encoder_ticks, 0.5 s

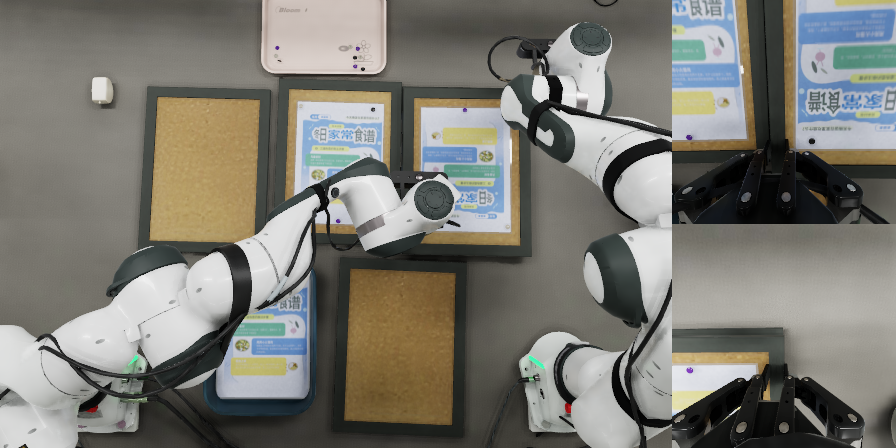R joints 28 32 -22 -114 14 140 0, 591 -456 50, -4 -4 -100, -3 -100 4, 26. L joints -60 58 -7 -65 4 122 -65, 316 -173 42, -3 -1 -100, -3 -100 1, 26. Camera 209 -1 1267, 9 0 -100, 0 -100 0
2364,2408,1800,753,2209,3642,2050,26,1361,2706,1972,1307,2090,3440,1313,26

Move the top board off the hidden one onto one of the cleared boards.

2341,2405,1818,744,2238,3682,2013,0,1348,2715,1987,1339,2103,3419,1297,0
